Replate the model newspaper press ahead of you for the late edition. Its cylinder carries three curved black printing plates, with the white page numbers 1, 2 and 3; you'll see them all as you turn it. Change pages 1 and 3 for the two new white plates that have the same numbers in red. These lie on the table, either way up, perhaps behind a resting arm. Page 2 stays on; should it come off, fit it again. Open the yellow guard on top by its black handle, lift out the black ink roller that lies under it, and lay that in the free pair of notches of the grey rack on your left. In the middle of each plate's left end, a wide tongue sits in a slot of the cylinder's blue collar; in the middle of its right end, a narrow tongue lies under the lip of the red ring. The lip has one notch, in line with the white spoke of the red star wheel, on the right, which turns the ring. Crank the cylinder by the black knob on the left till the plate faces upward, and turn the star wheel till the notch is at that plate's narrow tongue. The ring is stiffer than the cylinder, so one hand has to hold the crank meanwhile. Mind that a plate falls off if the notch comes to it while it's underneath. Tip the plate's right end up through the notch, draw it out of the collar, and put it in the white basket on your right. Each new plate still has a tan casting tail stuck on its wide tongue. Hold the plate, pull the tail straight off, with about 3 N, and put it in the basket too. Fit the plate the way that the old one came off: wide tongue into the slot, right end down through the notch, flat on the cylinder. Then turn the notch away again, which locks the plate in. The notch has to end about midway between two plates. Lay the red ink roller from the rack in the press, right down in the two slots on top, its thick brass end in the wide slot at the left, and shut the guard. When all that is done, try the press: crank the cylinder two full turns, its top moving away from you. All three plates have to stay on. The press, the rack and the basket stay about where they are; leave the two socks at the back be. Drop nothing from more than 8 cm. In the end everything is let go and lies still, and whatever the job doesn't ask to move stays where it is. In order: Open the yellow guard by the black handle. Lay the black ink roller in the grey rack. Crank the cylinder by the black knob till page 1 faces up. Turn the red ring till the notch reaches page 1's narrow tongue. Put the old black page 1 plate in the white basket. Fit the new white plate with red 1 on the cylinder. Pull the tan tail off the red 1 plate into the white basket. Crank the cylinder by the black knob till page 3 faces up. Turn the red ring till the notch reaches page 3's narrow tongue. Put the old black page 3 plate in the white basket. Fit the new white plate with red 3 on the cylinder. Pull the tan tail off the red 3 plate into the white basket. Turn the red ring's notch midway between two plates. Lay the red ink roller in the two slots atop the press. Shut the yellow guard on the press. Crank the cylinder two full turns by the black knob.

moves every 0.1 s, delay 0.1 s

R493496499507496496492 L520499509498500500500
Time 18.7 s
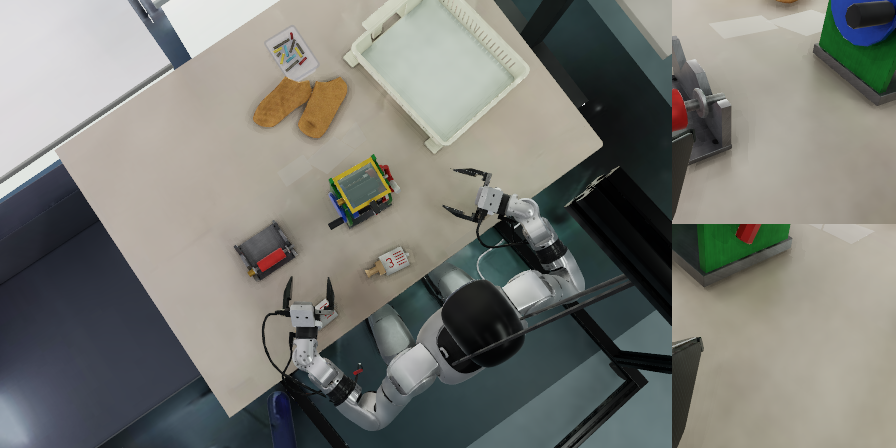C583 R567847313411530536530479593082e630839259 L487849264505519598599490497082e518841189

R487492498513491492492 L539498519495501500500
R482488497518488489489 L554497526493502500500
R482488496519487489492 L556497527493502501500
R482489496519487489489 L554497525493502500500
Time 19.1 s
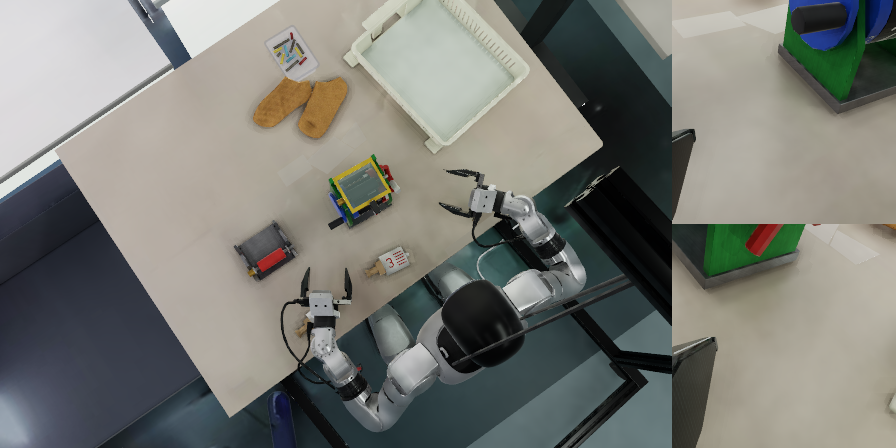C583 R563844313411533531518463591070e630837263 L500848270505524597599490497082e521842189

R482489496519488489492 L551496525492502500500
R481489496519488489488 L546492525496499501491
R482489496518488488492 L544491524500496502491
R483490497518488488489 L535485525507491504477
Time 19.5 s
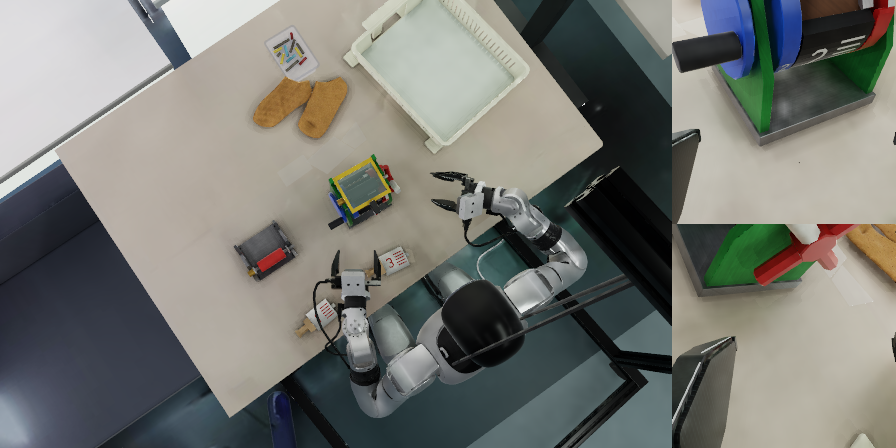C583 R556839312411539526498441581055e629833272 L516844280503528596600492499075e521846196

R483491498518488488492 L528477527513487506481
R483491498518488488488 L524470524517487507472
R483490498518489488492 L518468520517487506480
R490495499512493492500 L512475514513491506491
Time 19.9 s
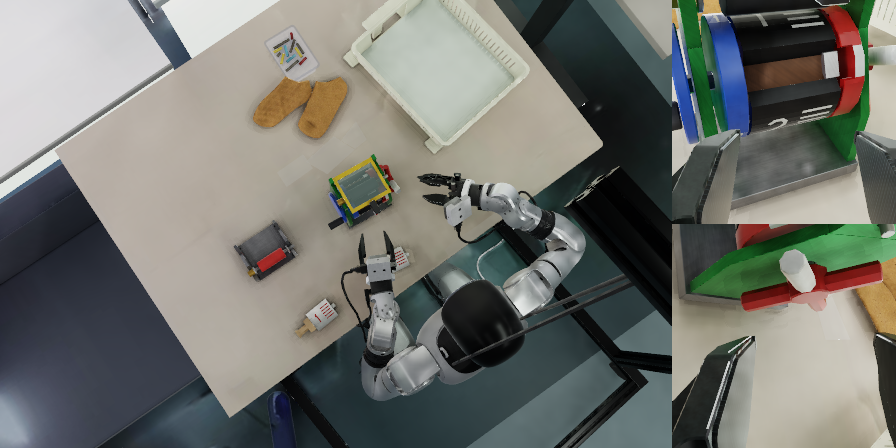C583 R549835311414546521476426563041e626828280 L524838289486516598599497514041e523850205

R497500500505498496500 L508483510509494504500e501503515
R501501502 L505493506504497503500e498500507
R501499503 L505496503
R501499503 L503499501
